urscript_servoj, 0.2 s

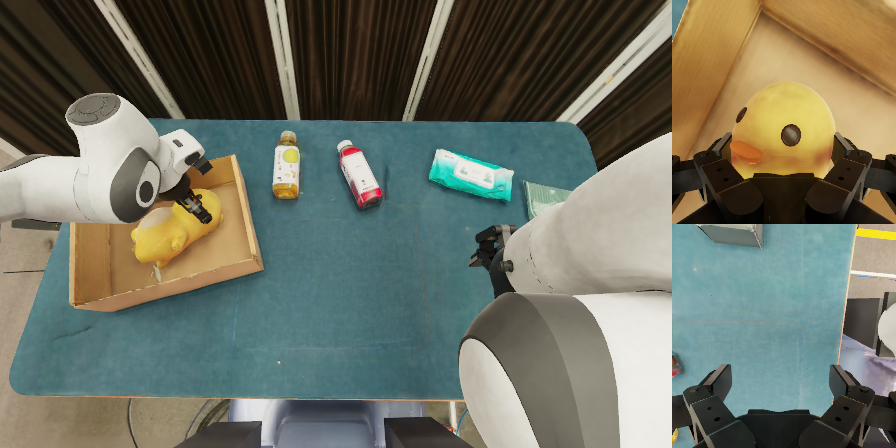R joints 1 -40 1 -153 -1 112 46, 329 -245 306, -2 -2 -100, -100 -2 2, 85. L joints 18 24 -15 -122 9 145 -4, 574 276 77, 0 -2 -100, -70 -71 2, 80. Camera 266 -38 757, 36 -1 -93, -2 -100 0
servoj([0.0161, -0.6932, 0.0166, -2.6742, -0.0138, 1.9587, 0.7972]) # right
rq_move(0) # right
servoj([0.3194, 0.4248, -0.2703, -2.1252, 0.1600, 2.5263, -0.0657]) # left
rq_move(15) # left

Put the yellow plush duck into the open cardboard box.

servoj([0.3050, 0.4328, -0.2609, -2.1168, 0.1800, 2.5261, -0.0937]) # left
rq_move(133) # left
